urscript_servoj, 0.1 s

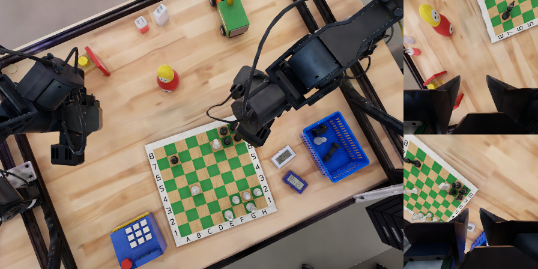R joints 11 93 73 -62 -1 69, -65 -150 124, -3 15 -99, 53 -84 -14, 20. L joints 17 78 62 -59 -1 45, 84 198 141, 8 -24 -97, -88 44 -18, 50. Camera -115 16 704, 10 -5 -99, -42 -91 0
servoj([0.1958, 1.6273, 1.2715, -1.0752, -0.0147, 1.2027]) # right
rq_move(192) # right
servoj([0.3018, 1.3690, 1.0757, -1.0320, -0.0109, 0.7787]) # left
rq_move(96) # left

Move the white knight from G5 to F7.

servoj([0.1985, 1.4883, 1.1564, -1.0605, -0.0107, 1.0614]) # right
rq_move(97) # left
